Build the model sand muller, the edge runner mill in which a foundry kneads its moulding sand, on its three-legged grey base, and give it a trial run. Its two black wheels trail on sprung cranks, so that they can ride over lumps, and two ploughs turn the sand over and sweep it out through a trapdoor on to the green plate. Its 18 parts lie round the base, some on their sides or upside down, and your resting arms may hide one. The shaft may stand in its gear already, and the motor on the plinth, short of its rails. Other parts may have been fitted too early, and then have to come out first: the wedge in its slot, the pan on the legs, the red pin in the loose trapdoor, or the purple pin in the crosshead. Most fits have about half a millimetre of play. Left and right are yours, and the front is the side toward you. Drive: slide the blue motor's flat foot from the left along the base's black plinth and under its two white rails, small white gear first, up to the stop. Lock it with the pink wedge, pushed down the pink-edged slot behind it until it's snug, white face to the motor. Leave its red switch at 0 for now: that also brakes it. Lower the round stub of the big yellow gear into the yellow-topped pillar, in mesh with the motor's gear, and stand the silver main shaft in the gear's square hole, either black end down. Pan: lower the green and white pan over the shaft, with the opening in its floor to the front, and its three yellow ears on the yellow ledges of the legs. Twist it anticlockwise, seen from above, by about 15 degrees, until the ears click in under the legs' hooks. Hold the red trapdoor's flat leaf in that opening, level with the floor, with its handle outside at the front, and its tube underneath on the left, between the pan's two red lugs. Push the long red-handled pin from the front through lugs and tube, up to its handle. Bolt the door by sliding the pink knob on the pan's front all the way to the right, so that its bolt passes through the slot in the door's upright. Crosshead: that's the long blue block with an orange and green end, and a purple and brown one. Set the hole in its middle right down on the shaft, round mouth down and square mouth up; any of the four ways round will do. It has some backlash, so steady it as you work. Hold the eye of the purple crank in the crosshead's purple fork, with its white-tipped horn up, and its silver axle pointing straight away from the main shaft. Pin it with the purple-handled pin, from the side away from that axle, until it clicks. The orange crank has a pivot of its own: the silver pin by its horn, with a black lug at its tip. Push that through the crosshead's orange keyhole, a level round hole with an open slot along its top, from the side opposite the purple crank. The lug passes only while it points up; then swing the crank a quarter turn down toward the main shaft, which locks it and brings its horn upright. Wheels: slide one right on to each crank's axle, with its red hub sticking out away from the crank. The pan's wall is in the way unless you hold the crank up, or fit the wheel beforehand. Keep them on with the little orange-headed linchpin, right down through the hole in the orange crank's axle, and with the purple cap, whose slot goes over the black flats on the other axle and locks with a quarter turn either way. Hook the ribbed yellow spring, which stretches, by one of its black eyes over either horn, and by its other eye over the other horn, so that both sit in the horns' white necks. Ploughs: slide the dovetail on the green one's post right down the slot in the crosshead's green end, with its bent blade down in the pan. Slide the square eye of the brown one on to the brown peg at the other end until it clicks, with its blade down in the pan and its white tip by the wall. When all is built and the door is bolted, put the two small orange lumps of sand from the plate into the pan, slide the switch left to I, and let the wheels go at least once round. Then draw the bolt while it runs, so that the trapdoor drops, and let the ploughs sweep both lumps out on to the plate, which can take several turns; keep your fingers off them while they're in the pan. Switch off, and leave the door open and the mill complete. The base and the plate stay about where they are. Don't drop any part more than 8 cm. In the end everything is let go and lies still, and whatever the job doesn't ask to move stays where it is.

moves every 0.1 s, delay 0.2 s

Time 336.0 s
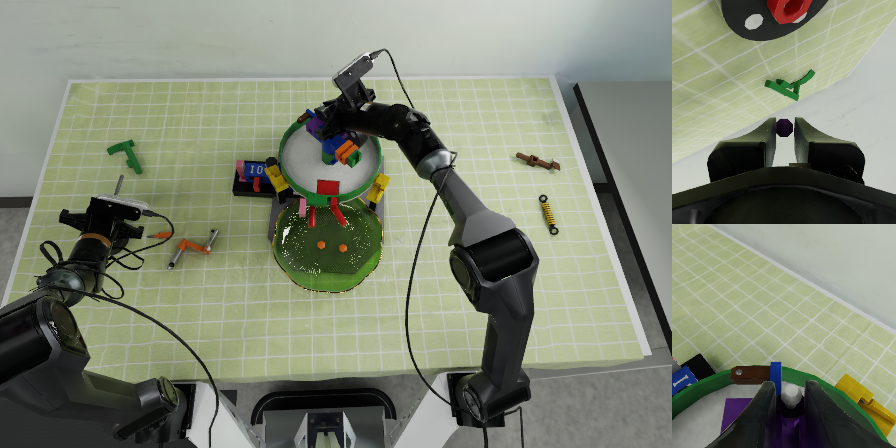C566 R498661385439555557569500573015 L390691347481549585411455506014

L525485516502507505490
L530485516502507505490
L538483518503509506490
L527485514503506504490
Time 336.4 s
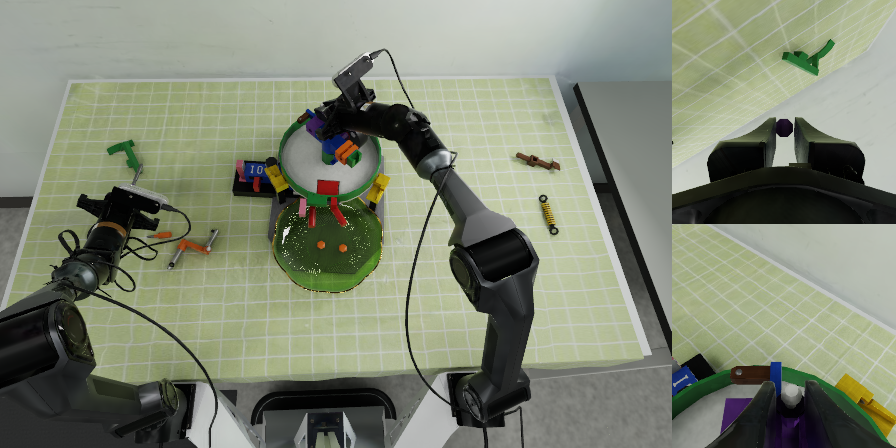C566 R498661385439555557569500573015 L399687352487548587415450515014

L528485512503506503490
L532485512502507503490
L539483513502509504490
L529486511502507503490
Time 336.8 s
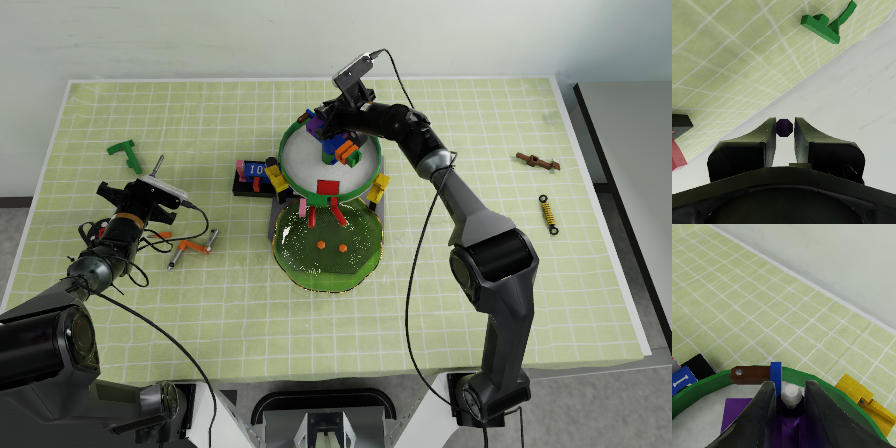C566 R498661385439555557569500573015 L410684356493546588419446521014

L530486509503507503490
L534485508503507503490
L541483508503509503490
L530485507503507502490
